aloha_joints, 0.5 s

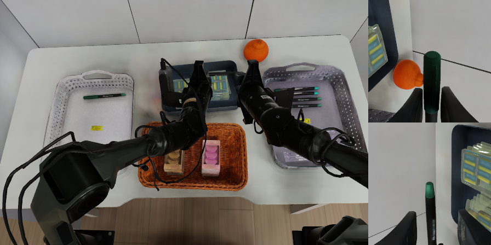R joints 37 88 -48 86 -20 24, 388 -122 218, 82 17 -55, -56 2 -83, 32. L joints -51 113 -71 -78 -38 -36, 421 -27 201, 88 -20 -42, 43 0 90, 14. Camera -2 1 864, 40 4 -92, -3 -100 -6
[-0.895, 1.975, -1.237, -1.368, -0.664, -0.634, 0.14, 0.645, 1.536, -0.832, 1.495, -0.347, 0.425, 0.32]

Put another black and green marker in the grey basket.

[-0.908, 1.998, -1.249, -1.385, -0.697, -0.611, 0.00, 0.645, 1.536, -0.832, 1.495, -0.347, 0.425, 0.33]
